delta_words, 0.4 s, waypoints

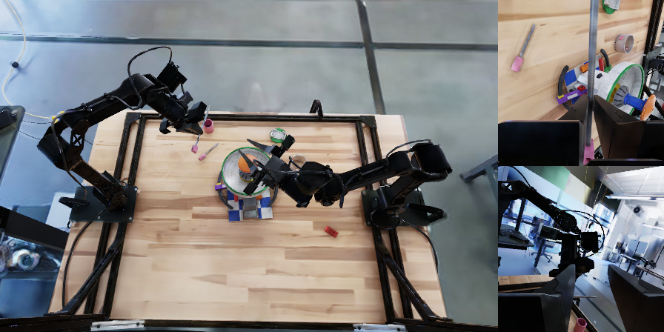R -1 671 365, -77 -15 62, 63 -33 70, 30. L -156 828 506, 62 77 -16, 76 -64 -13, 6. Camera 1024, 1 91 42, 100 -1 0

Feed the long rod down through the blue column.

R right 0 close 1 L right 15 up 18 near 10 tipnear 7 ccw 5 tipright 2 close 6
